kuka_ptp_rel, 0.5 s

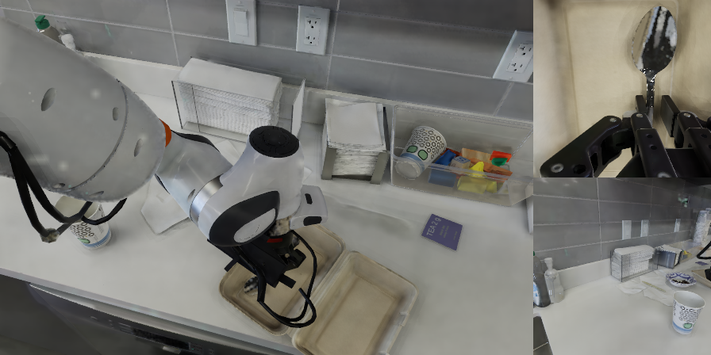R joints -18 6 -14 -142 4 149 -13, 407 -249 16, 0 0 -100, 37 93 0, 21. Camera 26 -351 735, 63 19 -76, 28 -96 0

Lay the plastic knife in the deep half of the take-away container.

PTP_REL {A1 1.15, A2 -8.73, A3 0.07, A4 1.60, A5 -4.13, A6 -9.82, A7 3.42}
GRIP(23.1)
